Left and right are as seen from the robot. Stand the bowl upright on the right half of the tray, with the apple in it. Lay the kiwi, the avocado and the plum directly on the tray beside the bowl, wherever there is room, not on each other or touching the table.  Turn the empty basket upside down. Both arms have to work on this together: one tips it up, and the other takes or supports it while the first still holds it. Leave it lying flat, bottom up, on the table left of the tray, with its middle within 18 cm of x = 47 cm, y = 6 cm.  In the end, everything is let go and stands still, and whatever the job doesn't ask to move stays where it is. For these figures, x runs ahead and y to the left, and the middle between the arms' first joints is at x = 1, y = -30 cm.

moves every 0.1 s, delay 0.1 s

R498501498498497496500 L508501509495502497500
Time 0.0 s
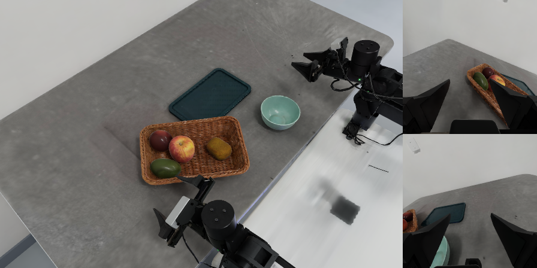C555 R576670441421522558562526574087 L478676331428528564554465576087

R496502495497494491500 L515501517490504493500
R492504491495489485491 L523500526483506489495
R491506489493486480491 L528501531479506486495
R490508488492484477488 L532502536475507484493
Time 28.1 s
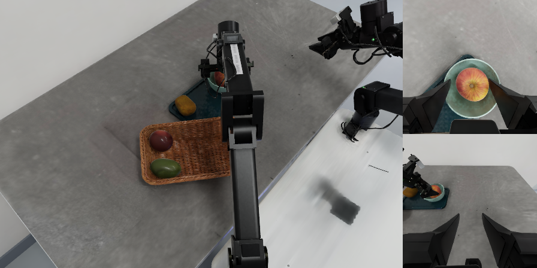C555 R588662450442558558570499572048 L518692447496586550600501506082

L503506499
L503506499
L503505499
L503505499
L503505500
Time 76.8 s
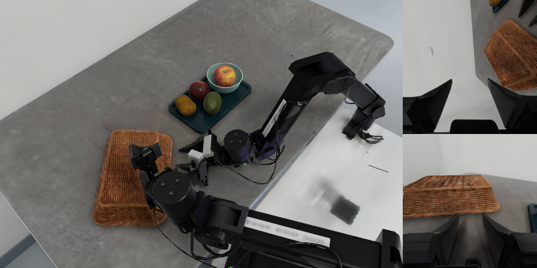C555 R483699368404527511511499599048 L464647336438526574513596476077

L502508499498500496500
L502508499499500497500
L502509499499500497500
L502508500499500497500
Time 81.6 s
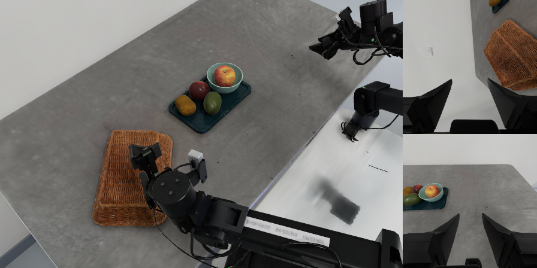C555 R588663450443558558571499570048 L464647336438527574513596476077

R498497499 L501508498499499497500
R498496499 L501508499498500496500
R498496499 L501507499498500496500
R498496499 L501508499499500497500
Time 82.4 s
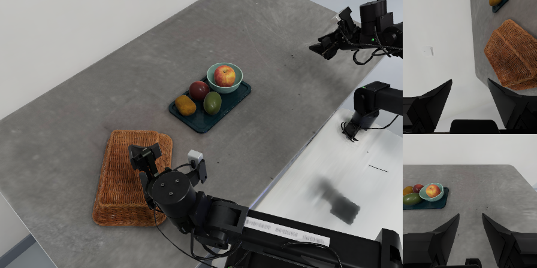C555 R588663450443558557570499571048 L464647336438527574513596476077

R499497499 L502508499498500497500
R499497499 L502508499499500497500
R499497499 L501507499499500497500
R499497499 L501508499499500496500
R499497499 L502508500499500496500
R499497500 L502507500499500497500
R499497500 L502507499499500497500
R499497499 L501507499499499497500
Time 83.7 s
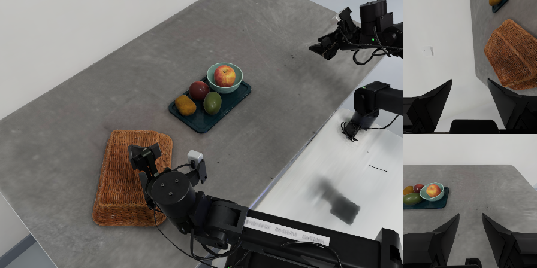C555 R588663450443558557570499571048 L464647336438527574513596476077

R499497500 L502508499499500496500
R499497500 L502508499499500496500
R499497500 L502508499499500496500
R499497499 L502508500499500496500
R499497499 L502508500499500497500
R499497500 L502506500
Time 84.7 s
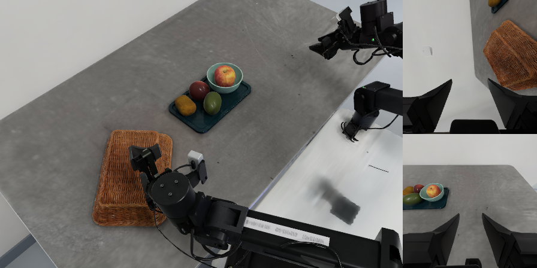C555 R588662450442558558570499571048 L464647336438527574514596476077

R499498499 L501505500
R499498499 L501505500
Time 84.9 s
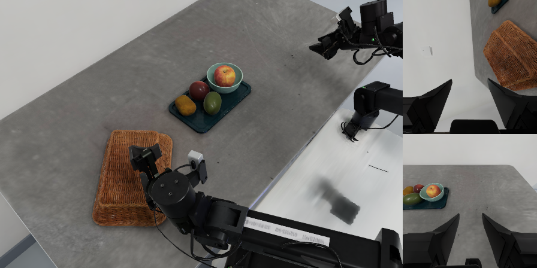C555 R588662450442558558570499571048 L464647336439527574514596476077

done
